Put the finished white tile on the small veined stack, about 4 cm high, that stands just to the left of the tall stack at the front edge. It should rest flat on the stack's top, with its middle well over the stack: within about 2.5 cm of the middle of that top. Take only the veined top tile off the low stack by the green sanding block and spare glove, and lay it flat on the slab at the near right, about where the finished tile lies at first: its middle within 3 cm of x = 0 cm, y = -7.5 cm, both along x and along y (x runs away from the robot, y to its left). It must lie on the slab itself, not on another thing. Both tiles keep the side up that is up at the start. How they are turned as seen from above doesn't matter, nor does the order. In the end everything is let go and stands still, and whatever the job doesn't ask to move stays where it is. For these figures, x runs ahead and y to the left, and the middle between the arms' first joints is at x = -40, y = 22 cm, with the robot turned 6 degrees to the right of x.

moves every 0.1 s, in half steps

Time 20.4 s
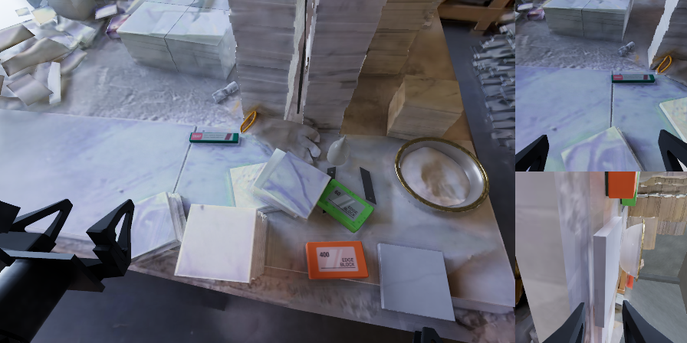C560 R554607245516525596504403524030e576545101 L442570283506538592600500493089e440558124

R502516530
R505512540
R505504542
R503502538
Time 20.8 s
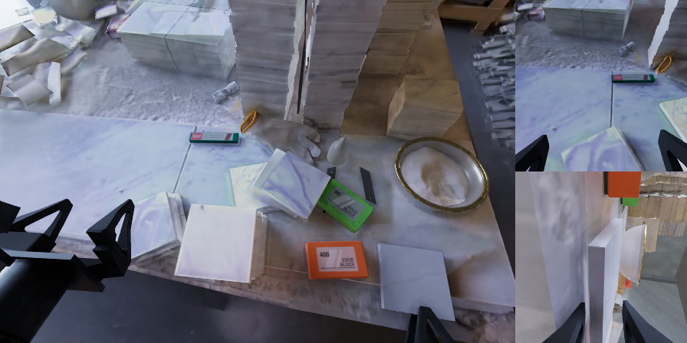C560 R556608252517524596503403524030e576548106 L442570283506538592600500493089e440558124

R502502534
R502502524
R499498510506500500485
R496494498512500499485
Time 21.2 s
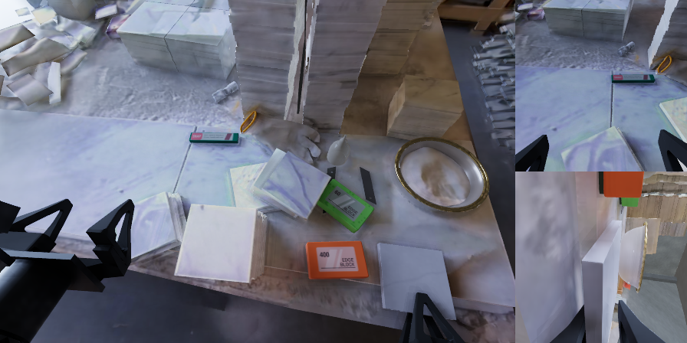C560 R556608255517523596503403523023e576550109 L442570283506538592600500493089e440558124

R496490494514500499477
R498490496514500499485
R496490496504498500490
R494476496502498500490
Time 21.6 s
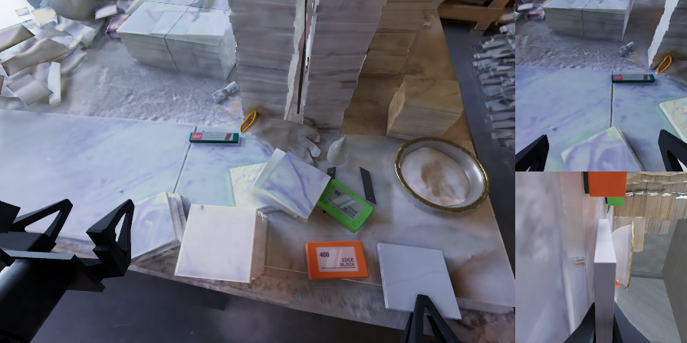C560 R556606255517515597502401515011e574550108 L442570283506538592600500493089e440558124

R496480498502498500490
R498486500
R498490500
R498490502
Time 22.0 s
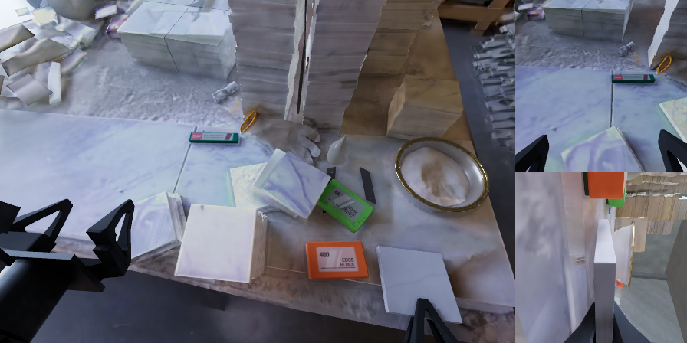C560 R556606254517516597502401516011e575550107 L442570283506538592600500493089e440558124

R498490502
R498490502
R498494502
R500494502
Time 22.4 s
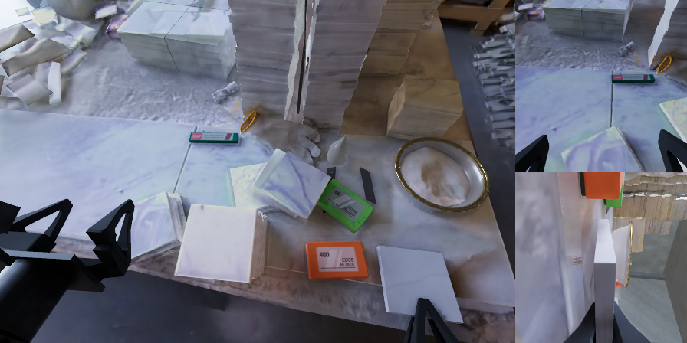C560 R556605254517515597502401515011e575550107 L442570283506538592600500493089e440558124

R500496502
R500496500
hold
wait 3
R500478500504496500490 L506500498509508507500
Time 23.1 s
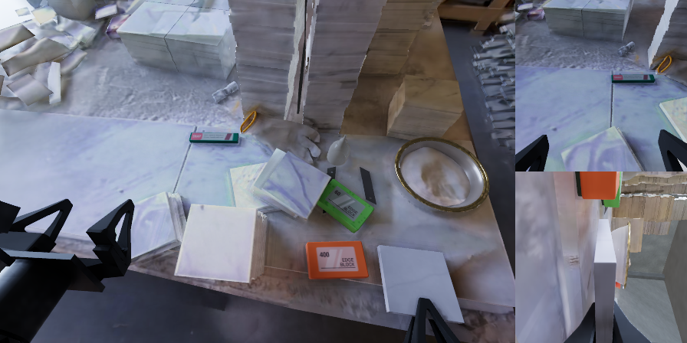C560 R556604254516515598502401515011e576549107 L443569283507536593600500493089e438558124

R498454500508490499490 L512500493515514515500
R490434507512482499490 L513502489519520521494
R485428511514476497490 L511510485520522523494
R491454509510484497490 L505508490511514515500
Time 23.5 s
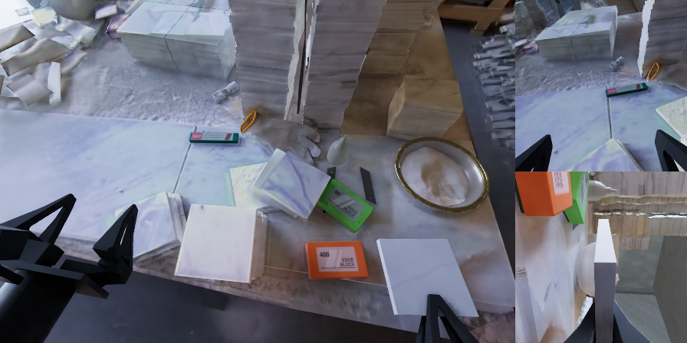C560 R553592256504507600500400507011e583546107 L445568282514525596597514482083e430556122

R481468513504480500490 L507506491511512517500
R467474518500470502490 L515500491519518521500
R452462527502460502490 L521502489524524522492
R456456535504462500490 L513510487520522525492
